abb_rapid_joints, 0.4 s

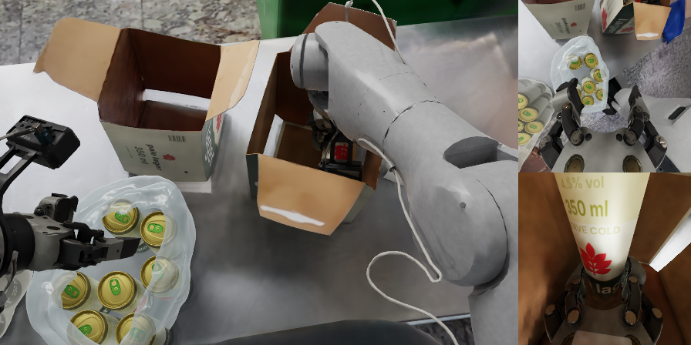R joints 28 -96 -77 -50 -97 -35 -60, 534 -183 80, -5 -19 -98, 28 94 -20, 61. L joints 82 46 -101 -123 -64 -7 -46, 345 170 332, 24 -48 -84, -48 -81 33, 85. Camera 180 7 912, 35 -4 -94, -12 -99 0
T_ROB_R: MoveAbsJ [27.5,-95.6,-76.9,-50.0,-96.8,-35.4,-59.6], vmax, fine, tool0;
T_ROB_R: g_MoveTo 61.2;
T_ROB_L: MoveAbsJ [81.6,46.2,-100.6,-123.2,-63.9,-6.9,-45.6], vmax, fine, tool0;
T_ROB_L: g_MoveTo 85.1;

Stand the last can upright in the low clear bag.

T_ROB_R: MoveAbsJ [35.0,-93.5,-74.8,-52.7,-94.2,-36.6,-61.9], vmax, fine, tool0;
T_ROB_R: g_MoveTo 32.1;
T_ROB_L: g_MoveTo 85.7;
